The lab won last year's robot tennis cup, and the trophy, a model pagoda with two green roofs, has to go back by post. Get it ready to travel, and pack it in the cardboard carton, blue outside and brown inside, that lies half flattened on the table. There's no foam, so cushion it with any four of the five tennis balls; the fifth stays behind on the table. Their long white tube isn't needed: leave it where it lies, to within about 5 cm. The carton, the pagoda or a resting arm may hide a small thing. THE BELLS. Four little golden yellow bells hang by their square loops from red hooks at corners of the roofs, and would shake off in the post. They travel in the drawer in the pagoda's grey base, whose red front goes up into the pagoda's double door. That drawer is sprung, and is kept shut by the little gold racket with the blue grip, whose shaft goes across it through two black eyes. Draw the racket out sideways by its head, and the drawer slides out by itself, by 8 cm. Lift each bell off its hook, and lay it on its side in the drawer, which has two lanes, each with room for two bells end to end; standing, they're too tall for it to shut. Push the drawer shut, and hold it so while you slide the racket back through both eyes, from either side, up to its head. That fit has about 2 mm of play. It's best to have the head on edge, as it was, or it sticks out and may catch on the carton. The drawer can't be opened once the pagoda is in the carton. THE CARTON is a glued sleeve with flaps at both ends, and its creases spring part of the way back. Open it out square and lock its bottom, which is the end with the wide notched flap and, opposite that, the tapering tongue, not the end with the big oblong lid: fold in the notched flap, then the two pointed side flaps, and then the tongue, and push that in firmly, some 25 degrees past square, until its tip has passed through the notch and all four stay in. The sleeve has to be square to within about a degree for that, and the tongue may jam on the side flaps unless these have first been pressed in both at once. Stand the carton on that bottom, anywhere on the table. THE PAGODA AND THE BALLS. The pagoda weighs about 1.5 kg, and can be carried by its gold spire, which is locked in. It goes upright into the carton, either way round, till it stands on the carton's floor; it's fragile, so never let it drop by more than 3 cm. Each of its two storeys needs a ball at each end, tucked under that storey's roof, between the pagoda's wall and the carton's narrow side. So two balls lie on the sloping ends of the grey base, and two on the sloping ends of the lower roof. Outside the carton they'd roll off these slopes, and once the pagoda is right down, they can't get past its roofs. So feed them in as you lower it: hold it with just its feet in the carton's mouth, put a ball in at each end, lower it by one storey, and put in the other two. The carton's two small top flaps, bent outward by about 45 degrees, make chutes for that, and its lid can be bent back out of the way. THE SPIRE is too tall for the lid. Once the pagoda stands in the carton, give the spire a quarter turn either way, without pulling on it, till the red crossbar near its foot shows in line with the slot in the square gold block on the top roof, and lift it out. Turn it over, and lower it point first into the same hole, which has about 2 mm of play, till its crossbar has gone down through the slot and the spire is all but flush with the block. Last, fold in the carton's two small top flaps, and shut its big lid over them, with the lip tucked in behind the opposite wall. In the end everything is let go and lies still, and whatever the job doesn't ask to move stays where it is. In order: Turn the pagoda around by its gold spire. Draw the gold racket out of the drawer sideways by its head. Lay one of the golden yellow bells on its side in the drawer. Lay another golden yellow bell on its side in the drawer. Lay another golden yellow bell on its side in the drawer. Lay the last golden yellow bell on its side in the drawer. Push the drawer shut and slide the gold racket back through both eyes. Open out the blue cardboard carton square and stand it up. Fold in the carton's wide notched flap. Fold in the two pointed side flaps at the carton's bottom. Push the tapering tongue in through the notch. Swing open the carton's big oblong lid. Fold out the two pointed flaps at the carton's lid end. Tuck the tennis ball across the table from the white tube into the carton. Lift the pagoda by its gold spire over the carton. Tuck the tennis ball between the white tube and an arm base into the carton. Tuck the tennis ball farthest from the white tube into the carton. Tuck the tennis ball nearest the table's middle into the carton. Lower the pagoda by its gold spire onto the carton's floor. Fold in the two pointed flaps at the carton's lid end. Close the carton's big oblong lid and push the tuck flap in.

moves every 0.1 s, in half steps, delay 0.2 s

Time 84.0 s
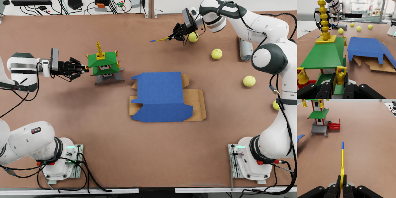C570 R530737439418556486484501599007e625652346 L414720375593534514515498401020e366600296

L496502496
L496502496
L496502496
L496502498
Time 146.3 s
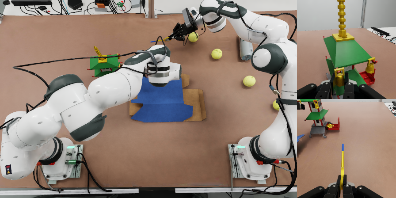C570 R530737439418556486484501599007e625652346 L456722378410534528530499595021e442637292

L498494494
L498494494
L498496496
L498498496
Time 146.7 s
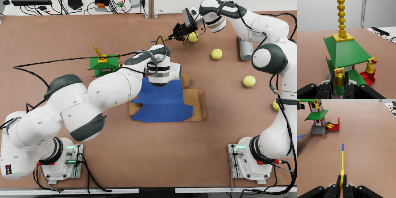C570 R530737439418556486484501599007e625652346 L456722378410534528530500595021e442637292

hold
hold
hold
hold
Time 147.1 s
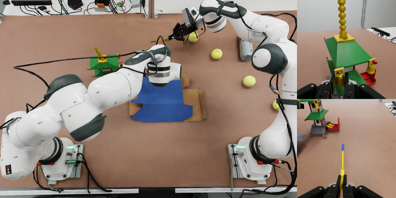C570 R530737439418556486484501599007e625652346 L456722378410534528529500596021e442637292

L500500498
L504498498
L508496498
L510496498
L512496500
L512498500
L514500502
L516500502
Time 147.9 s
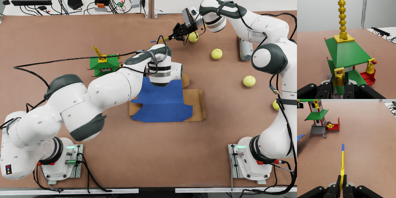C570 R530737439418556486484501599007e625652346 L457721378410534528529500596021e442637292

L520498504
L522498504
L522500504
L516504504
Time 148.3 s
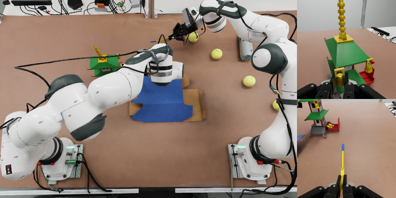C570 R530737439418556486484501599007e625652346 L459720378410534527529500596021e442638292

L510506504
L506506502
L504506502
L502504502
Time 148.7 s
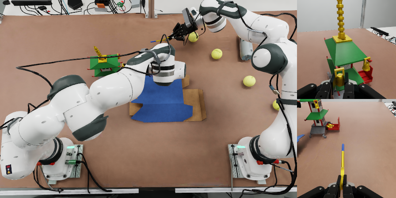C570 R530737439418556486484501599007e625652346 L461719378410534527529500596021e443639292

hold
hold
hold
hold
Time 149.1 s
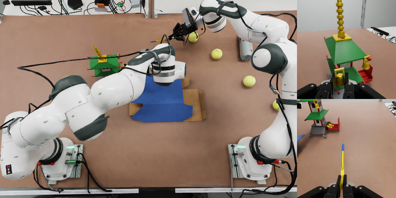C570 R530737439418556486484501599007e625652346 L462720378410534527529500596021e443640293

hold
L518494502
L536488504
L542468506498500500490
L542452510494500500490
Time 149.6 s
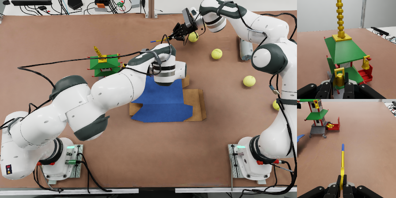C570 R530737439418556486484501599007e625652346 L462720378410534527529500596021e444641293

L518440516480500496490
L494430522468500492490
L474428526458500486490
L460424526452500484490
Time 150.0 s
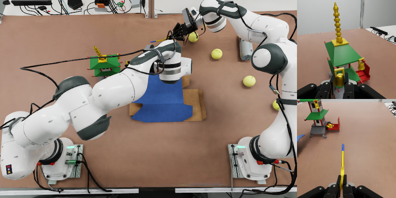C570 R530737439418556486484501599007e625652346 L468713379410535526530506595021e444643294

L456424524450502480490
L458426520450504478490
L462434518450506476490
L464442518452506476490
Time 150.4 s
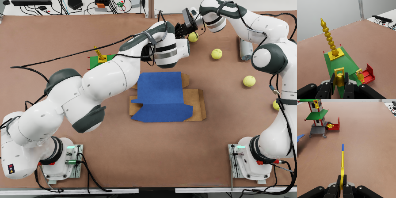C570 R530737439418556486484501599007e625652346 L463703384412545516531527591021e439638299

L466450520454508474490
L468456524454508472490
L470462528456510470490
L470466530456510470490
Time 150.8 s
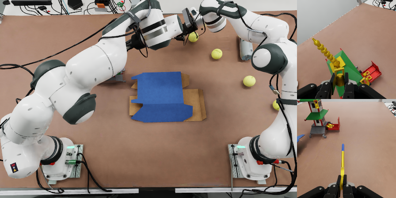C570 R530737439418556486484501599007e625652346 L457694389419558506537545581021e433632304

L472474532458512468490
L474478532460512466490
L476488534464514464490
L476492536466514464490
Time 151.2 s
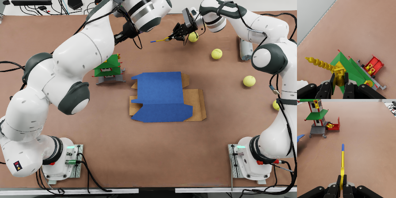C570 R530737439418556486484501599007e625652346 L452691395428569495549556567021e427630310

L478502536468516462490
L480510538470516460490
L480524540474518456490
L480534542478518454490
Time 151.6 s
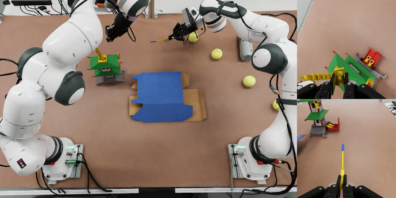C570 R530737439418556486484501599007e625652346 L447691401440578484563558551021e421630317

L480546538482520454490
L476556530482520454490
L474570516486520454490
L474578504488520454490
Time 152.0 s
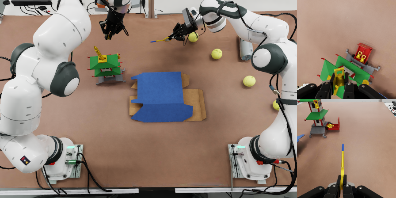C570 R530737439418556486484501599007e625652346 L443697409457587478579549537021e414630323

L480560492494516464490
L480560478496514468490
L482562470500514470490
L482566468500514470490
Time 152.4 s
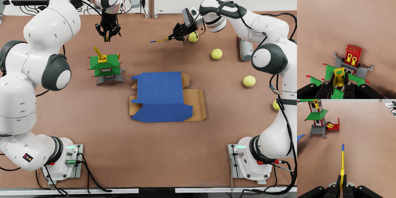C570 R530737439418556486484501599007e625652346 L439710414473593475591533526021e407628325

L478574460502514470490
L474576456504512470490
L476574452504512472490
L482552452504508478490
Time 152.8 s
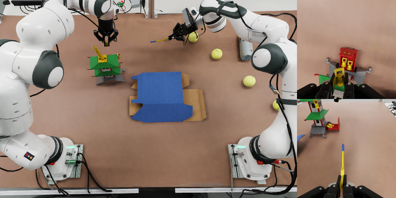C570 R530737439418556486484501599007e625652346 L436721414485596476596520518021e403624324

L486540450504508482490
L492530452506506484490
L494526454506506486490
L494522456506506488490
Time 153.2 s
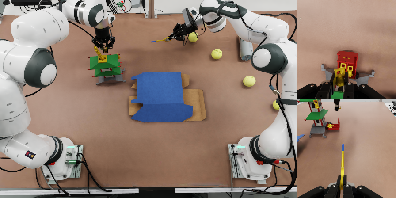C570 R530737439418556486484501599007e625652346 L432732412493597477599510514021e399621323

L494518460506504490490
L498512464504504490490
L500508464504502490490
L500506466504502492490
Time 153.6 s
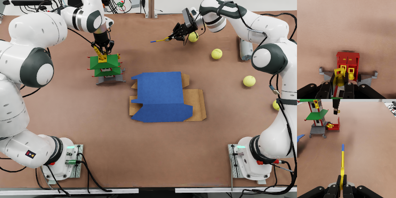C570 R530737439418556486484501599007e625652346 L431738410497598478599506511021e398619322

L500504468506502492490
L500504466506502492490
L502500468504502492490
L502494468504502494490
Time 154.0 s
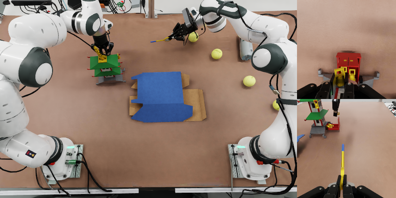C570 R530737439418556486484501599007e625652346 L430741409499598479599503510021e397619322

L504490472504502496490
L506486474
L506486474
L504488474
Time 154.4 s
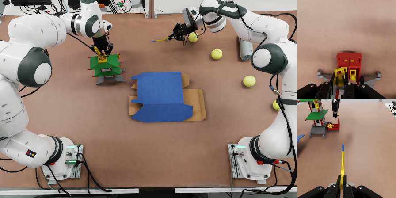C570 R530737439418556486484501599007e625652346 L429742408500598479600502510021e396619322

L500490472
L494496472
L490504474
L492510482
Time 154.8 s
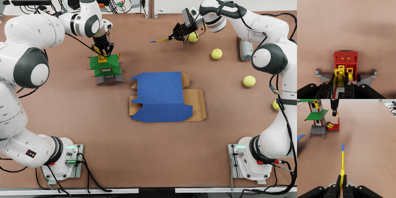C570 R530737439418556486484501599007e625652346 L431739407501598482600500509021e396617320

L494512492
L498510500
L500504506
L502502508
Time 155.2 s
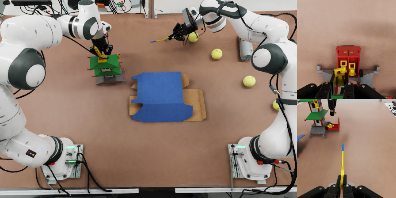C570 R530737439418556486484501599007e625652346 L430740404502598481600500509021e395615318

L502502508
L502502508
L502502508
L502502508
L502502508
L500502508
L500504506
L500506504
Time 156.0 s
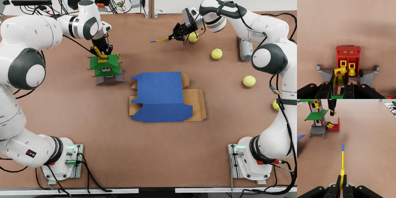C570 R530737439418556486484501599007e625652346 L430740404502598481600500509021e395615318

L498506502
L498504502
hold
hold
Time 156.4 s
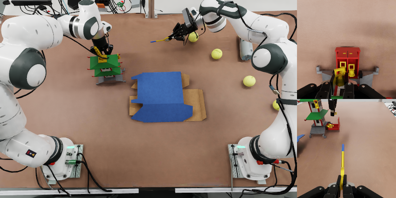C570 R530737439418556486484501599007e625652346 L430740405502598481600500509021e395615319

L496498498
L496498498
L496498496
L496498496
L498498496
L498498498
hold
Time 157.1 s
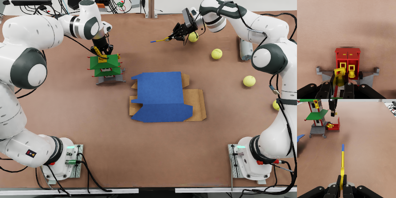C570 R530737439418556486484501599007e625652346 L430741405501598481600501509021e395616319

hold
L500514500
L500532502
L500548502
L500558504
L502554508
L506548512
